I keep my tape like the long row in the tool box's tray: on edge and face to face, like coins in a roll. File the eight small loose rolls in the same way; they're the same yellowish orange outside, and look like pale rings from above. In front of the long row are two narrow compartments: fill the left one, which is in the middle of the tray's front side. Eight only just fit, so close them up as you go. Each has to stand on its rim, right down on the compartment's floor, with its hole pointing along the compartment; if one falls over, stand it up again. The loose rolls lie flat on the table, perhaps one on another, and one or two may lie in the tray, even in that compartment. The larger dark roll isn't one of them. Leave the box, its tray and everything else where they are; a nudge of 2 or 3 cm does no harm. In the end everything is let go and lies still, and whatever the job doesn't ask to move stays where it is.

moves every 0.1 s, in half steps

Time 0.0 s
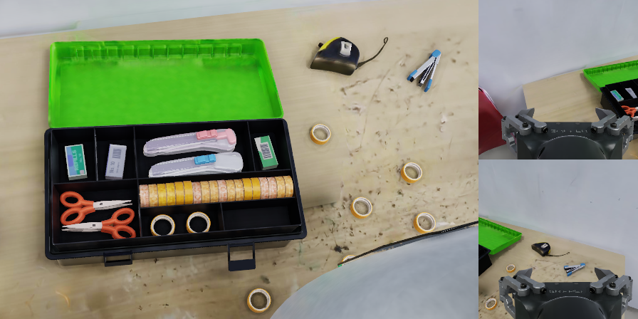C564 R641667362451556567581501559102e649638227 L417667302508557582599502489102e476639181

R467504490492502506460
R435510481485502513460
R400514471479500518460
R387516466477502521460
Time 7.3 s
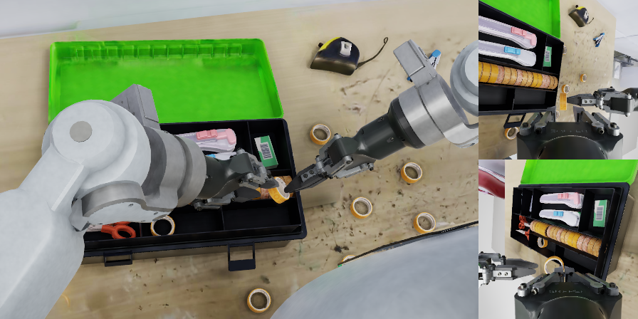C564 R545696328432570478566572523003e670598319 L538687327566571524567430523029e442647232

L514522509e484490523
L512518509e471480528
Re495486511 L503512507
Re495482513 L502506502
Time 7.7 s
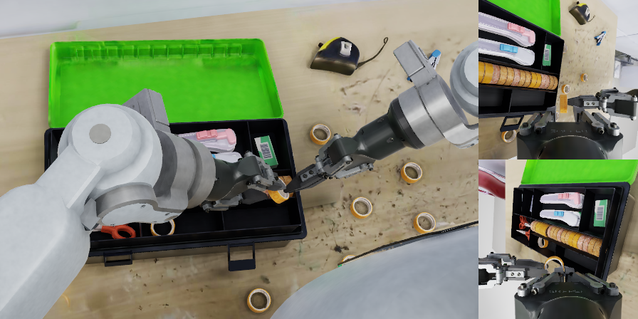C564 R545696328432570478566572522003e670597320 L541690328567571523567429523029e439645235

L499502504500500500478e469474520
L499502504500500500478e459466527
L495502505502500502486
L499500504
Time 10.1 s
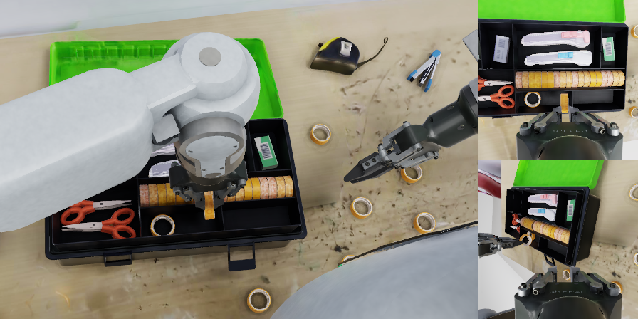C564 R567691332432570478566572522021e679585310 L520699324512599502598488513012e432626278

hold
hold
hold
L511508498
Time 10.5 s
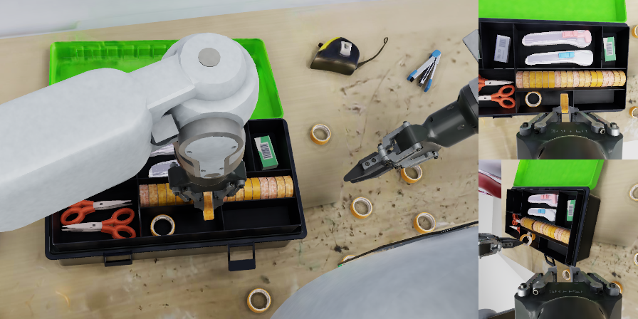C564 R567691332432570478566572522021e678584310 L520700324512599502598488514012e432625278

L521514497
L520530494e503488521
L507542495e496480519
L493542503
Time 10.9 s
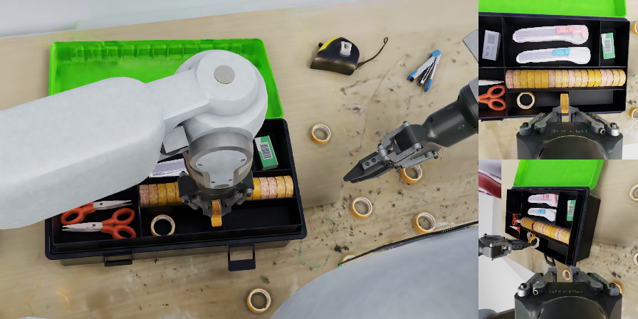C564 R567691332432570478566572522021e678584310 L523706324512599502598487513012e432624282

Re496486509 L494540501
Re495484511 L503528497e501488515
L509518496e503480523
L503508503
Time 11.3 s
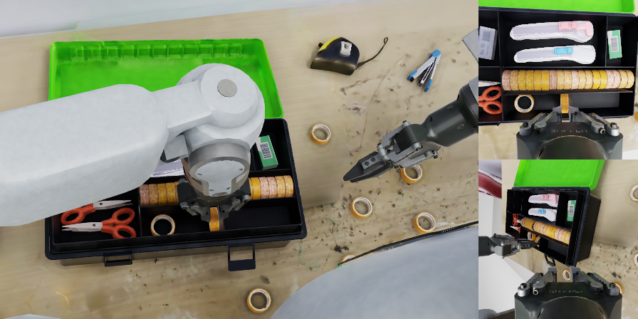C564 R567691332432570478566572522021e678583311 L523711323512599502598488514012e432622284

L498506500
hold
Re496488507 Le498488508
Re496488509 L500500500502500500514e497484512
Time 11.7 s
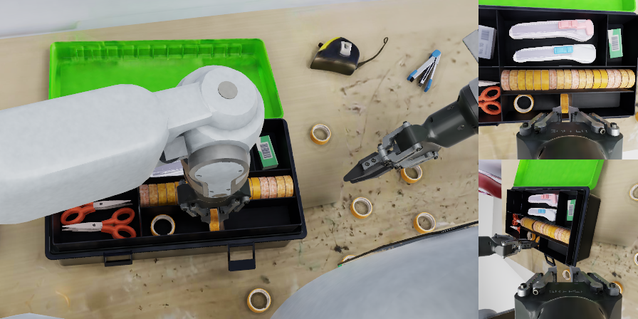C564 R567691332432570478566572522021e678582312 L523711324512599502598488514013e432621284

L498498502502500500506
L500494498
L502490498
L502478500e495468521
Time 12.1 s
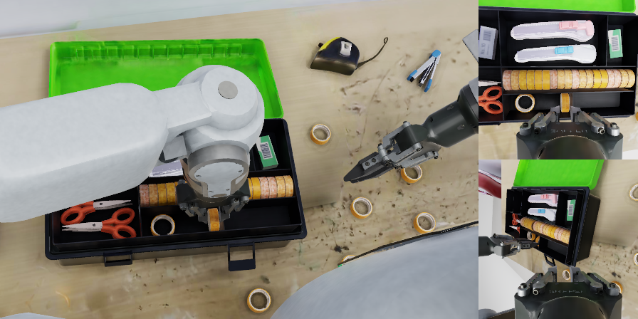C564 R567691332432570478566572522021e677582312 L523710323512599502598488514018e432620285

Re493482513 L502468502e492460525
Re493480515 L482448500
L465434492
R488502497500502498500 L430438494506496485500
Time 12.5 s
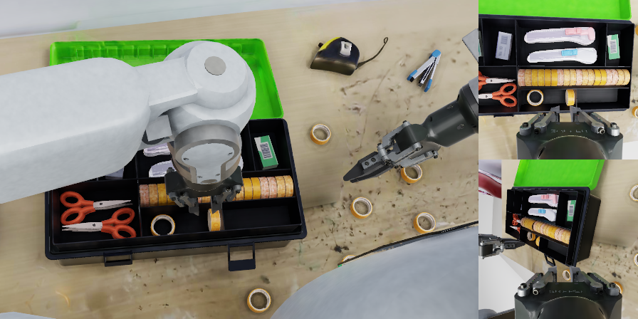C564 R567691332432570478566572522021e676580314 L519701323512599502598488514018e428612285

R475504494501502494500 L404450490510492467500
R442504485504500484500e462484557 L389462485509484459510
R421506480508502475500e439484585 L408466481511484451510
R396506470510500463500 L406468482512484449507
